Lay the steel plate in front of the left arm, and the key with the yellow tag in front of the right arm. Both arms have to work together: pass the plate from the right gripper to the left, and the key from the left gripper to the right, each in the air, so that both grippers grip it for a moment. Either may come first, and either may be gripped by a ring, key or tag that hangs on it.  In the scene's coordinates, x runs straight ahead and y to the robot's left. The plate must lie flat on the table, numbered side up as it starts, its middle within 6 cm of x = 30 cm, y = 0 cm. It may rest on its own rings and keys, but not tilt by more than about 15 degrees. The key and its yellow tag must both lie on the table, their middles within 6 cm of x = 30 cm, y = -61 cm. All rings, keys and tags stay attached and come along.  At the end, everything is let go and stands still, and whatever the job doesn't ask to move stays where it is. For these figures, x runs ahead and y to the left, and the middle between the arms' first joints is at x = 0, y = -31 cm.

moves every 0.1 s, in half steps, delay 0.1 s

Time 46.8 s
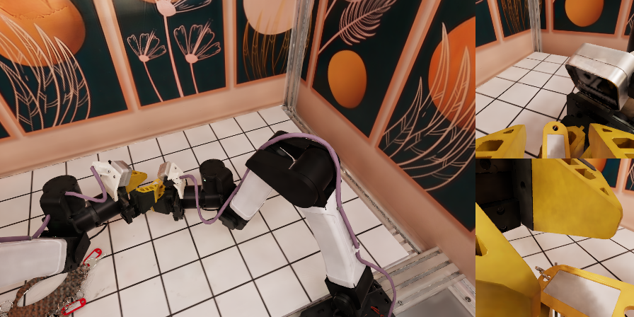C546 R443649364400508504504501600003 L451639367567513573574499432041

R547506501484506487498 L440468435
R593516505466512471498 L439452431508504501500
R629518506453516460498 L450454435508506501500
R651514515445520454498 L470474445502508501500
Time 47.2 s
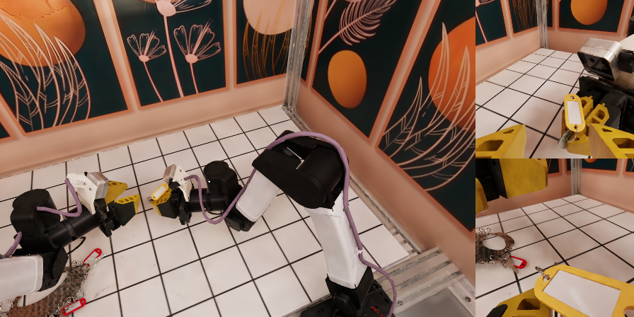C546 R452652364402519507510512599003 L439634358564510576576502435041

R656526508439520452498 L484492455496510499500
R659552490431514447498 L495500470494508500500
R661570474424512442498 L499500480494508500500
R665576464420510442498 L504498484494506498500
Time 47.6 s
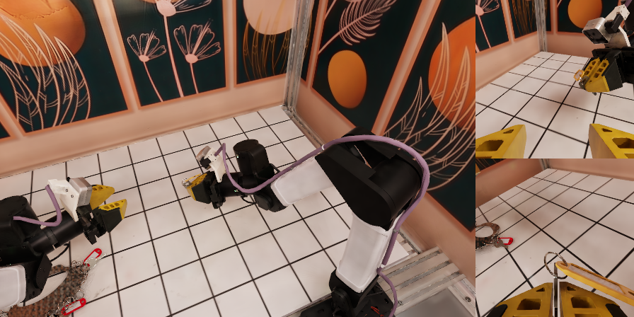C546 R475651372410541516530531590003 L437633354566510574575502434041

R665568458419508444498 L503496486496504499500
R660550456422508447498 L503494488
R657536451425506451498 L502492490
R650532441423506455498 L502492490
